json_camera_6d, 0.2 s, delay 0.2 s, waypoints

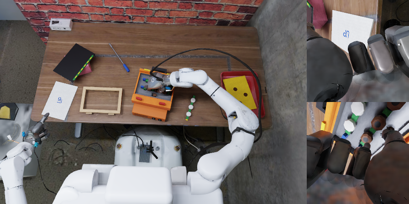R 9 -76 1266, 3 22 97, 90 42 -12, 34, tips -21 -134 248, -18 -176 248, -3 -137 150, 18 -140 143, 34 -152 127. L -580 91 1206, 56 -62 54, -46 31 83, 91, tips -59 115 239, -61 221 237, -19 146 142, 0 150 132, 19 159 122. Camera 1306, 1 -32 -95
{"right": {"position": [0.009, -0.076, 1.266], "rotation": [0.441, -0.878, 0.186, 0.897, 0.425, -0.123], "gripper": 0.034, "thumb": [-0.021, -0.134, 0.248], "index": [-0.018, -0.176, 0.248], "middle": [-0.003, -0.137, 0.150], "ring": [0.018, -0.140, 0.143], "little": [0.034, -0.152, 0.127]}, "left": {"position": [-0.580, 0.091, 1.206], "rotation": [0.687, 0.719, 0.108, -0.458, 0.312, 0.832], "gripper": 0.091, "thumb": [-0.059, 0.115, 0.239], "index": [-0.061, 0.221, 0.237], "middle": [-0.019, 0.146, 0.142], "ring": [0.000, 0.150, 0.132], "little": [0.019, 0.159, 0.122]}}

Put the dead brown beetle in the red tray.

{"right": {"position": [0.003, -0.064, 1.264], "rotation": [0.317, -0.926, 0.203, 0.948, 0.307, -0.081], "gripper": 0.036, "thumb": [-0.020, -0.135, 0.248], "index": [-0.018, -0.175, 0.248], "middle": [-0.003, -0.137, 0.150], "ring": [0.018, -0.140, 0.143], "little": [0.034, -0.152, 0.127]}, "left": {"position": [-0.581, 0.091, 1.206], "rotation": [0.684, 0.721, 0.111, -0.460, 0.309, 0.832], "gripper": 0.094, "thumb": [-0.059, 0.116, 0.239], "index": [-0.060, 0.221, 0.237], "middle": [-0.019, 0.146, 0.142], "ring": [0.000, 0.150, 0.132], "little": [0.019, 0.159, 0.122]}}
